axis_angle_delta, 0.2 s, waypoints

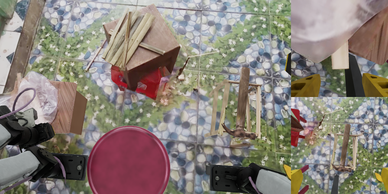R 274 -351 676, 45 1 -90, 3 -100 0, 94. L 96 408 306, 6 5 -100, 48 -88 -1, 49. Camera 66 -5 1090, 26 4 -97, 7 -100 -2

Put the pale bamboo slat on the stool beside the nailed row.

right position: 0.0 0.0 0.0
left position: 0.2 0.1 -0.5; rotation: 0.50 -0.87 0.00 1.0; gripper: 5.3
